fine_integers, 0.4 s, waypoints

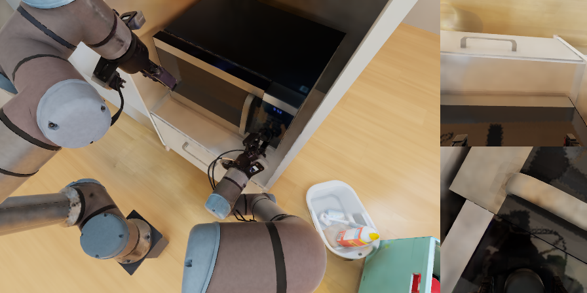R 553 99 461, 100 3 0, -1 46 89, 57. L 400 387 685, 42 2 -91, -3 100 1, 88. Camera 152 7 1094, 38 28 -88, 59 -81 0
55319,9898,46113,8342,14145,8779,5731,39985,38732,68539,-443,27055,170,8760

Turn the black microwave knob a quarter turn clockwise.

49974,9559,46094,8341,14140,8784,6950,39994,38739,68557,-457,27040,159,8757
